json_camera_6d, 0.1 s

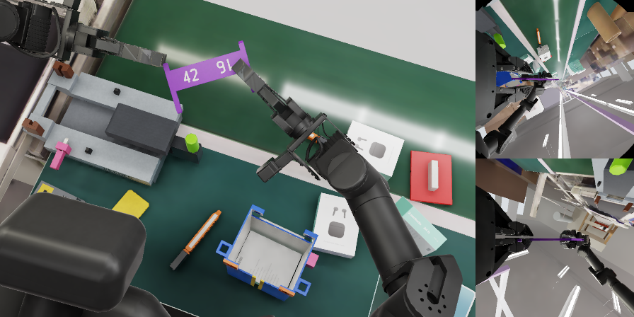R 2 -172 981, -72 -69 -8, -6 17 -98, 6. L -150 -187 984, 97 26 -1, -5 16 -99, 32. Camera 1200, 0 -34 -94
{"right": {"position": [0.002, -0.172, 0.981], "rotation": [-0.695, 0.701, 0.162, -0.058, 0.170, -0.984], "gripper": 0.006}, "left": {"position": [-0.150, -0.187, 0.984], "rotation": [0.256, -0.951, -0.172, -0.053, 0.164, -0.985], "gripper": 0.032}}

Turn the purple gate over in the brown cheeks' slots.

{"right": {"position": [0.002, -0.172, 0.981], "rotation": [-0.694, 0.702, 0.161, -0.058, 0.169, -0.984], "gripper": 0.000}, "left": {"position": [-0.122, -0.182, 0.984], "rotation": [0.248, -0.952, -0.179, -0.052, 0.171, -0.984], "gripper": 0.032}}
